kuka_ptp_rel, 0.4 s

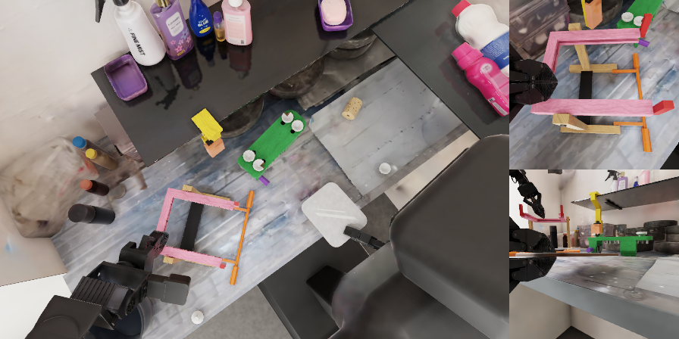R joints 10 -33 102 -80 -151 -55 81, 37 -87 44, 86 49 -15, -13 -7 -99, 5. L joints 95 80 69 -118 -27 -22 -35, 317 350 191, 29 -30 -91, -63 66 -42, 0. Camera 188 155 950, 18 -12 -98, -56 -83 0

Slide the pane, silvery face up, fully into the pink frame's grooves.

R: PTP_REL {A1 -4.78, A2 0.77, A3 3.60, A4 -2.29, A5 1.93, A6 0.12, A7 -2.97}
R: GRIP(0.0)
